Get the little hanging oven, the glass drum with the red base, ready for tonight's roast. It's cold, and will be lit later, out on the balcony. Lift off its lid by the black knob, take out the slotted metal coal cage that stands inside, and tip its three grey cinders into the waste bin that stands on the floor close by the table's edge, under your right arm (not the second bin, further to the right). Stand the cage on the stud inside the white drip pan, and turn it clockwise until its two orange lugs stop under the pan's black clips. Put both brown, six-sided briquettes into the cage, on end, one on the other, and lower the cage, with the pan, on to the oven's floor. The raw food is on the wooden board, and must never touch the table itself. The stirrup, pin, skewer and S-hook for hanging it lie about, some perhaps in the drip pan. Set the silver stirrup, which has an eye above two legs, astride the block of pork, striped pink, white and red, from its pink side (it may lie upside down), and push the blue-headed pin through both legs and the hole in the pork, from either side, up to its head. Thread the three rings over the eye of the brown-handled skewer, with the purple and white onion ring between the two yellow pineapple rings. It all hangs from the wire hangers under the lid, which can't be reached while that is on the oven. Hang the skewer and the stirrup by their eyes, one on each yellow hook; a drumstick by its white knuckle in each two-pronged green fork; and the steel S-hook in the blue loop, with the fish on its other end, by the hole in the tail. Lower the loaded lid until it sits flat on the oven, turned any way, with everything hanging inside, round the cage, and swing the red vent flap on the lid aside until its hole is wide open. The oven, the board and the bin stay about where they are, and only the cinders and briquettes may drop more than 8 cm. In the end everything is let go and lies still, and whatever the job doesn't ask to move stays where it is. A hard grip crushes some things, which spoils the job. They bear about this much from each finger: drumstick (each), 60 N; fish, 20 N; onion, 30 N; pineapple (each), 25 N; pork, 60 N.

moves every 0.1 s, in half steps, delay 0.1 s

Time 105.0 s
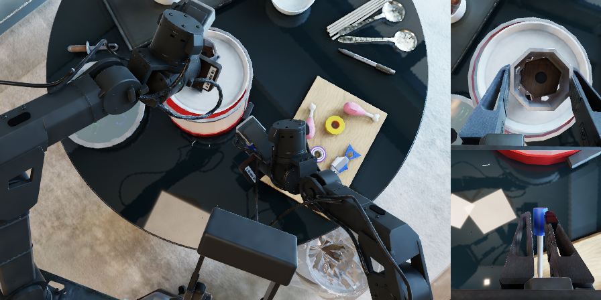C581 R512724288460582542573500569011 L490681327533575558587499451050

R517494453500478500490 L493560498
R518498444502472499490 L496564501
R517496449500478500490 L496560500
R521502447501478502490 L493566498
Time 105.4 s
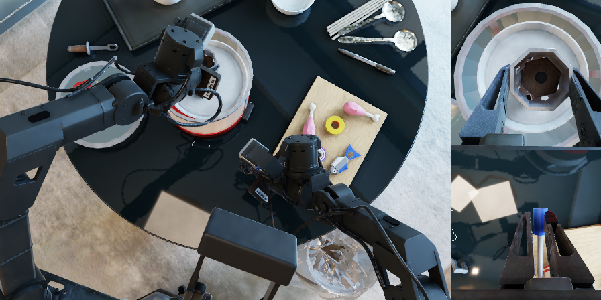C581 R515725277453582533558500581011 L490693326533575557587499451050

R523508440503474501490 L496564500
R527512441500478500490 L494560502
R528518443500480500490 L493562498
R528520449503480501490 L494558500
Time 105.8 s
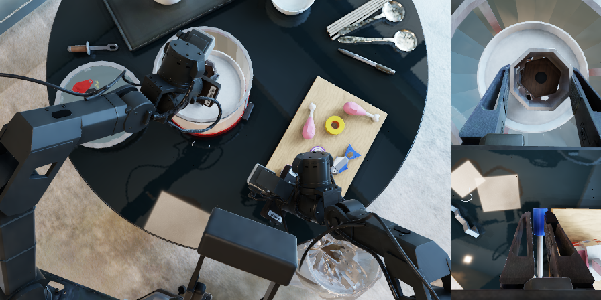C581 R518728267449582526545500589011 L490703326533575557587499451050

R529524451500482500490 L494552500
R522518462500486500490 L496542500
R512518481503494501490 L496526501
R506520493 L497512503
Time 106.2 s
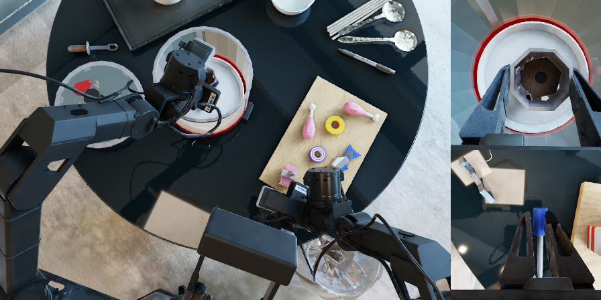C581 R522734259446582520536500593011 L489710325532575557587499451050

R504520499 L495506504
R503520497 L496506501
R502514499500498500490 L496506501
R503512501 L496506501
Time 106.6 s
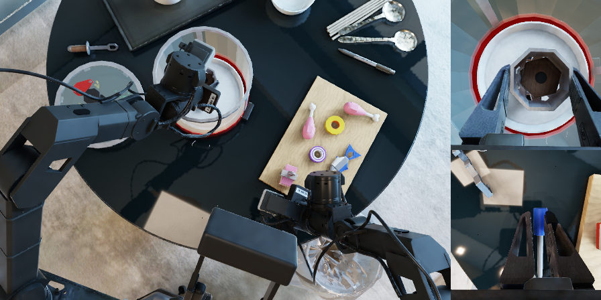C581 R523738258446582520535500594011 L489711326532575557587499451050

R501508502 L496508501
R501506502 L496512501
R501504504 L496516501
R501506504 L496516501
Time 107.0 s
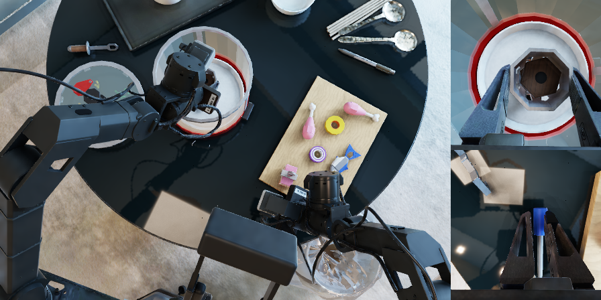C581 R523740258446582520535500594011 L489712326533575557587499451050

R501504502501500502516 L496512501499500503514
R501500502502500499516 L497506503499500503512
R503500501502500499513 L495502504501500502509
R501496502 L493510498
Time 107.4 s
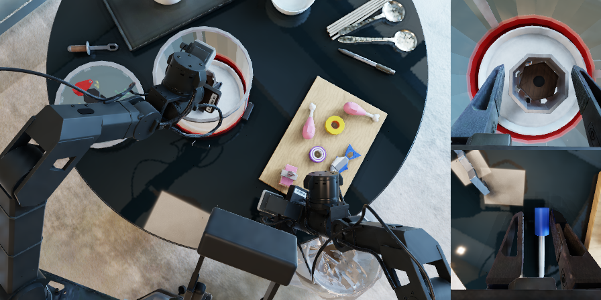C581 R523741258446582520535500594026 L490711327533574559588499452061

R501494502 L492516495
R501494502 L492518495495500504500
R501496502 L494514496
L497508497
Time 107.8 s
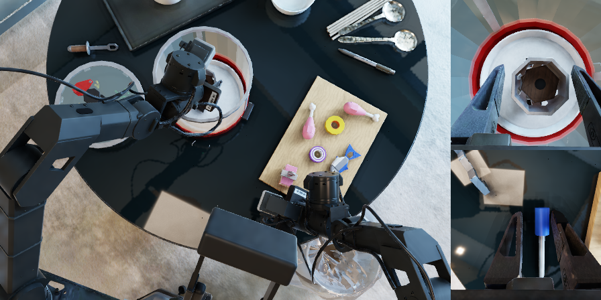C581 R523741258446581520535500594026 L489712327533574559588499452061

L499504498
L499504498
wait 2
R518474496 L502466499
R534448489 L504430499
R536420493 L508406497503502497500
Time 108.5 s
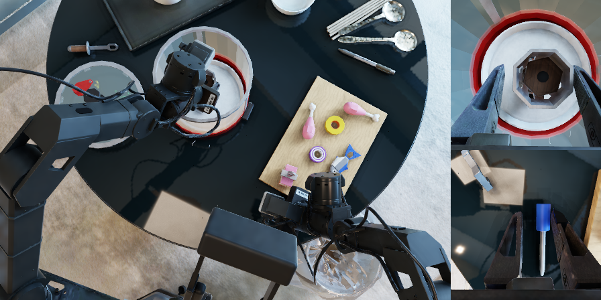C581 R527735256446582520535500594026 L489708325531577556587501451061

R524408495 L512392498506504493500
R527438522502500506518 L516418475503518497479
R535470553504500511518 L524440455501528497479
R539498558503502509510 L523458453499526496488
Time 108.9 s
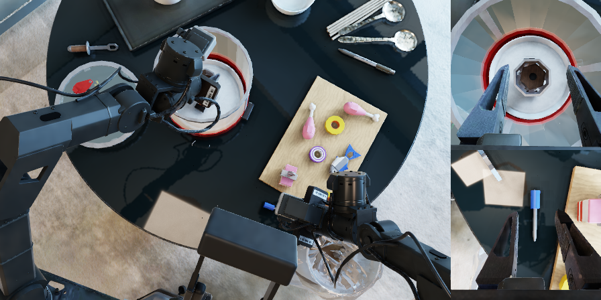C581 R531724260442579521534499594042 L491693322538574555582500443041

R539514554501502508521 L519470454499526498490
R538522556503500509520 L519476454499528498491
R543530565504500511512 L520476450499528498495
R528522541500500506500 L512484468502516499500
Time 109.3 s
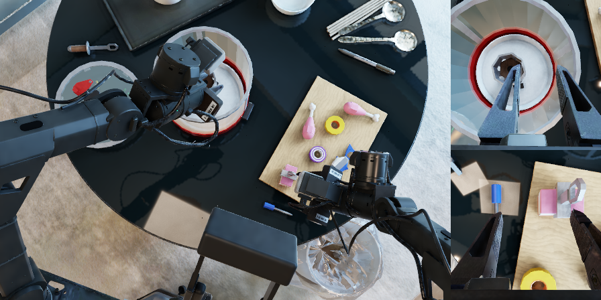C581 R538726270437574523533499594063 L495688314548574547571499429032

R513510519 L517490460501522497500
L525496442499534498500
L531500429499542498500
L531506429501542497500
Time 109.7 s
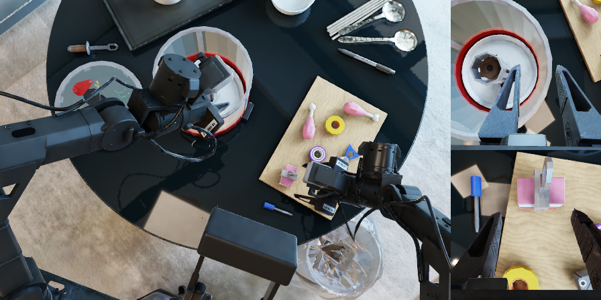C581 R540728272437574523534500594063 L499687304557573536554499416032

L529520429501540497500
L527528430499540498500
L517522453497526499500
L518526457499522498500
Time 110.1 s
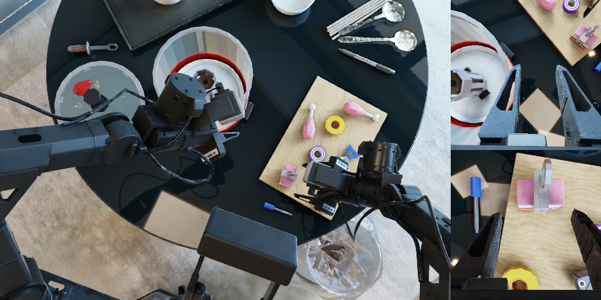C581 R540728273437574523534500594063 L504690292567572521531499405032

L523536447501530497500
L519538448498526501500
L517544453499524503500
L521544452501530497500
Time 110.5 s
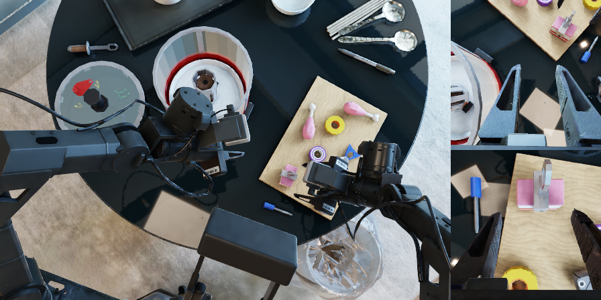C581 R540728273437574523534500594063 L508696284569571511516499401032

L520546450499528498500
L516556451499526503500
L519556453500526500500
L520562450500528500500
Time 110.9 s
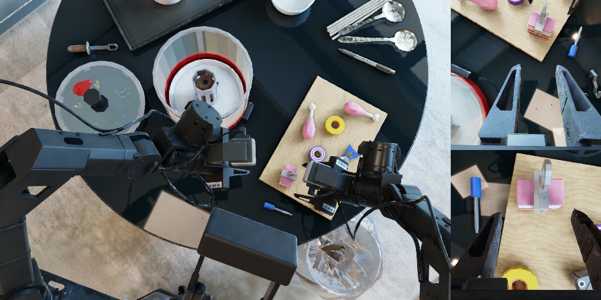C581 R540728273437574523534500594063 L511705276571570498497500400032

L516570451498526501500
L516572456498524501500
L512570464500520500500
L507550474500514500500
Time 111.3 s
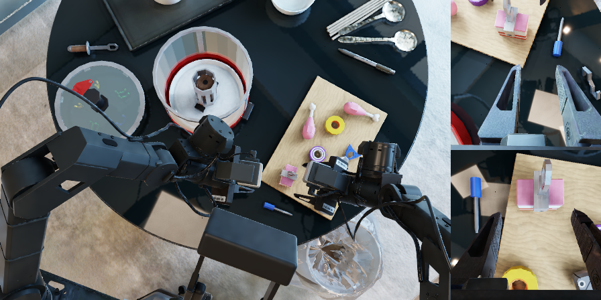C581 R540728273437574523534500594063 L515719267570570485479500402032

L505542479498512501500
L508538482500510500500
L510534486500510500500
L506532483500508500500
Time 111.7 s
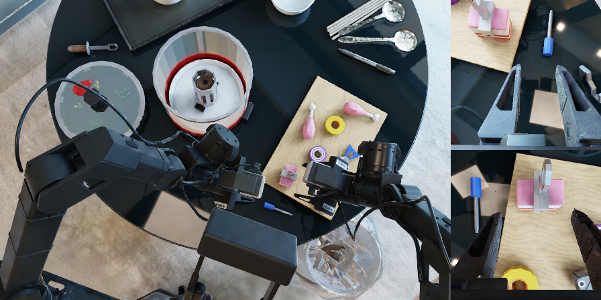C581 R540728273437574523534500594063 L516726263568570480472500404032

L504524488500506500500
L504516492500506500500
L504516492
L504516492500504500500
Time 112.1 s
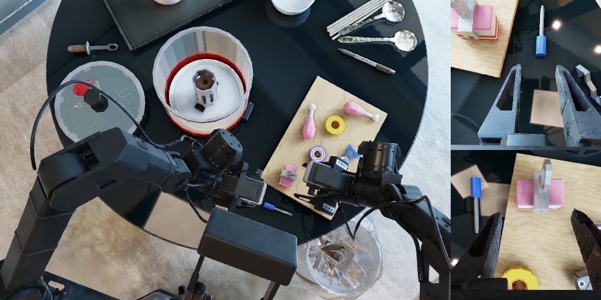C581 R540728273437574523534500594063 L516729261567570477469499405032

L504516492502506499500
L504516494
L505510496
L504504499
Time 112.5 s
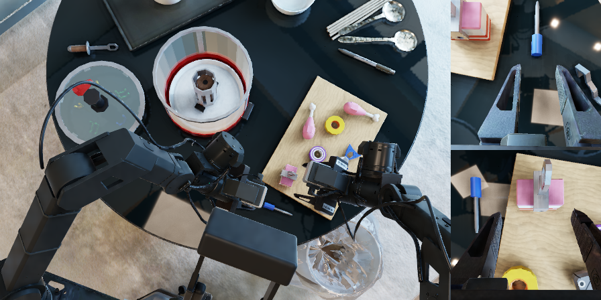C581 R540728273437574523534500594063 L516732260567571476466500406032

hold
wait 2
L517512494499504498500
L526524488
L527530486
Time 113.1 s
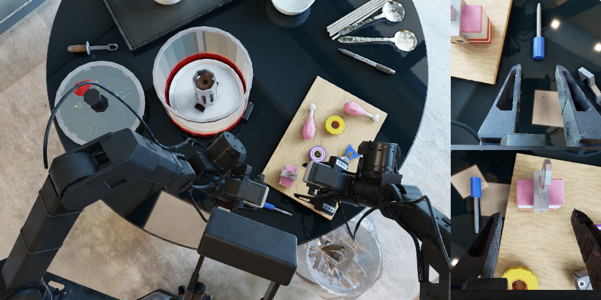C581 R540728273437574523534500594063 L519734260567570476466500406032

L519520487
L518512491
L515510494
L514512493
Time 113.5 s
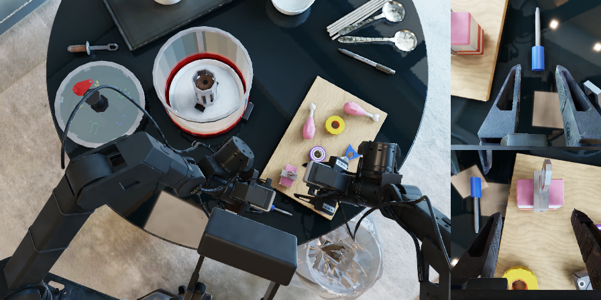C581 R540728273437574523534500594063 L522738258567570475464500407032

L509508495
L509506495
L511508494
L512510493
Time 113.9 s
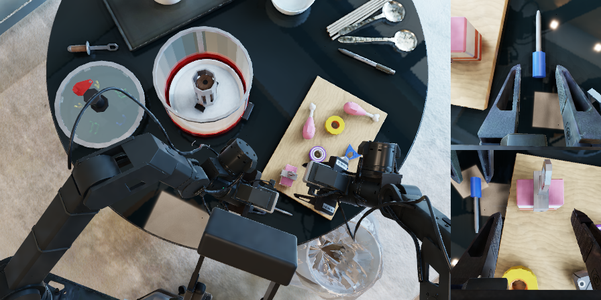C581 R540728273437574523534500594063 L524739258567570475465500407032

L511512494
L507506495500502500468
L505502496500500500468
L503498497500500500482
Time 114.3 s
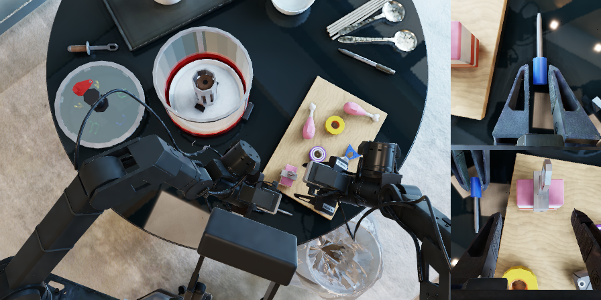C581 R540728273437574523534500594063 L525741257567570475464500407011

L500498496501500502490
L501500497500500500490
L501498497500500500490
hold
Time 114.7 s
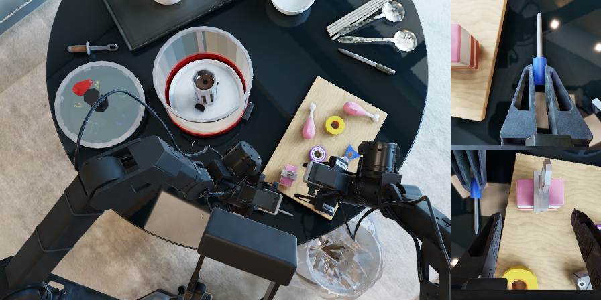C581 R540728273437574523534500594063 L525740257567570475464500407011

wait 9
L501474502
L501448502
L497432510505502496490
L498426522510500492490
L484448542519500489490
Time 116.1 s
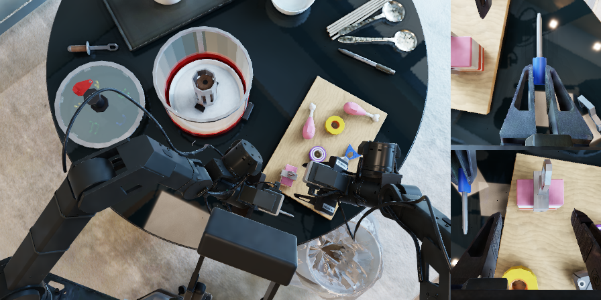C581 R540728273437574523534500594063 L525730259567570477465503406011

L474466557529500485490
L467478561531498484490
L465478562529498485490
L471474555527498486490
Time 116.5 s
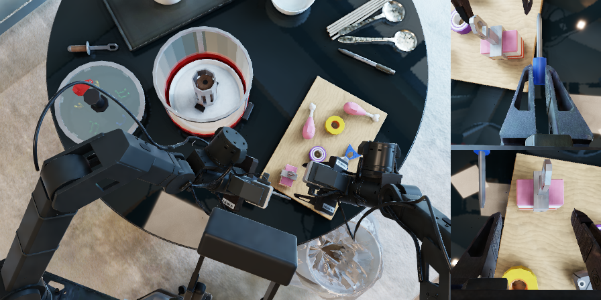C581 R540728273437574523534500594063 L520724269575566489465525410011

L476478550523498487490
L479482540519500489490
L485492523511500494490
L488494519509498497490
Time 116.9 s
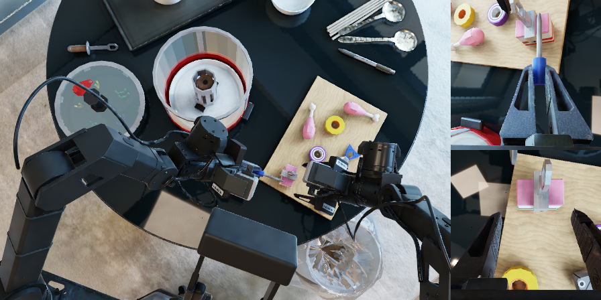C581 R540728273437574523534500594063 L517721276579561498468539413011

L490492519511500494490
L487490524511498494490
L489492521509498497490
L490492519509500497490
